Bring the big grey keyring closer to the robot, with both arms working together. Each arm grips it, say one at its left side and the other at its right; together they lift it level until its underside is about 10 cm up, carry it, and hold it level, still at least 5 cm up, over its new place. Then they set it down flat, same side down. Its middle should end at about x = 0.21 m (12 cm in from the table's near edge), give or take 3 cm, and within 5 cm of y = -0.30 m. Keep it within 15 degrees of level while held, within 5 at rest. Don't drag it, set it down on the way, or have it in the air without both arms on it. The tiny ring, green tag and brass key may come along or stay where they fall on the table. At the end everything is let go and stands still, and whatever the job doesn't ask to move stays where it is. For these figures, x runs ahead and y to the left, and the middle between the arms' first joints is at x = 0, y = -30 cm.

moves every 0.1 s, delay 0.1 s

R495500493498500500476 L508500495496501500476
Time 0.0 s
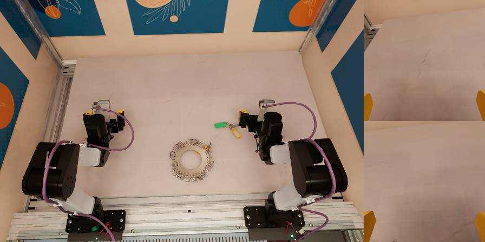C561 R568725388498541591600507499093 L420721389487536592599512510093

R489500487496500500476 L516501490493502500476
R482500477494500500487 L527499482488503500487
R479497470493501500500 L533494478487503499500
R483498471493503500500 L528494480487501499500
R486502469491504500500 L526496480485500499500
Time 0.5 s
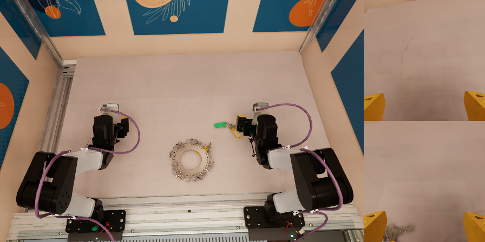C561 R561724383494546589600507503070 L430723383494547588599513500070

R487507466489505499500 L526498479483499500500
R489509467490505499500 L525497479485499500500
R489508466490505499500 L526495478485499500500
R490509465489506498500 L526496475484498501500
R491507468490506498500 L523495478485498501500
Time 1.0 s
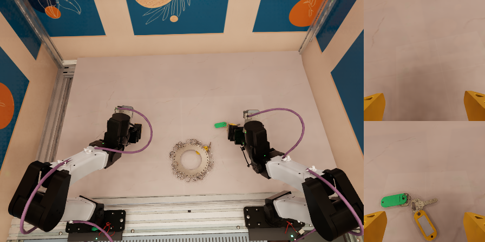C561 R551724372493554584600507504070 L444724375499564577599512491070

R490505468490506498500 L524493477485498500500
R490502469490507499500 L524495475484498501500
R490497474493507499500 L523496476485498501500
R488491476494507500500 L525499475484499502500
R488491475494508500500 L524502473482499502500
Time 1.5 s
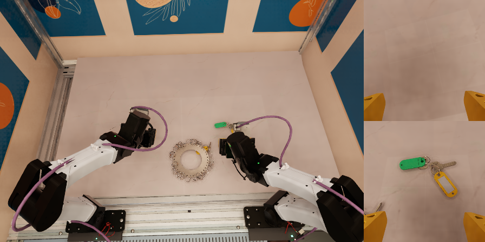C561 R543728358493565576600505504070 L457722367504577564598509483070

R489491477495507500500 L523502475483499502500
R490492475494507499500 L526500474483500501500
R490494473493508498500 L528501472481501501500
R491495475494507498500 L526501473482501501500
R490497474493507497500 L528501472481501501500
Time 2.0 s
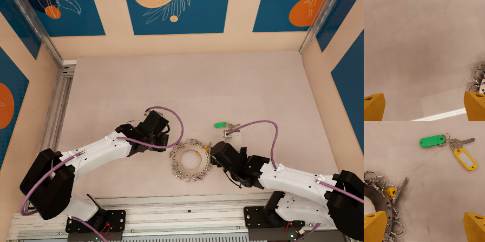C561 R532726346492572568600508504070 L471723358505589546597506477070

R493498475493508497500 L526501471481501502500
R492497476494507497500 L526500472482501502500
R499496485497507497500 L516499477487500502500
R502496488498506497500 L511499480488500502500
R502495490498506496500 L509499482489499502500
